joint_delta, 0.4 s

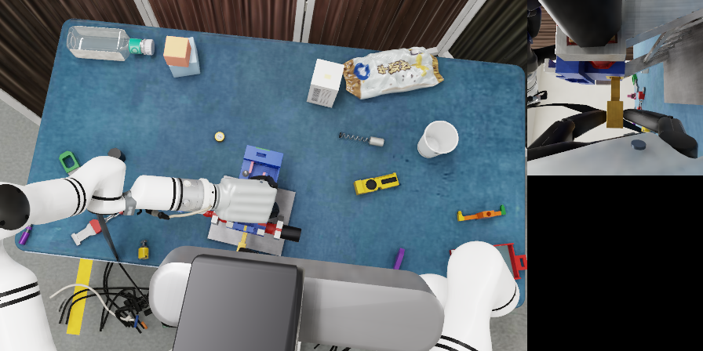R joints 66 -88 17 -118 -152 -35 -122, 254 35 90, 53 85 1, 1 1 -100, 15, tips -10 80 127, -8 120 133, -15 88 81, -33 87 76, -52 92 73. L joints -75 -71 2 -87 120 43 11, 357 24 129, 32 -3 -95, -10 -100 0, 78, tips -7 53 139, -8 147 147, 6 89 89, 23 90 84, 42 97 82. Camera 197 -20 1105, 21 3 -98, 13 -99 0

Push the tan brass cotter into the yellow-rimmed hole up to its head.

R503503500506503500499493t500500500i500500500 L502502496488492489523492t500500500i500499500
